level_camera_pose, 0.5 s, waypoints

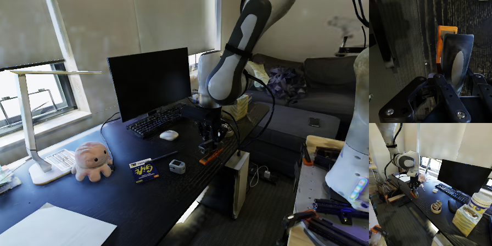R 80 418 651, 0 100 0, -75 0 66, 32. Camera 506, -2 44 90, 100 5 0
R520605413500600500425500566032

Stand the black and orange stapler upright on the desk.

R520605413500600500425500566000
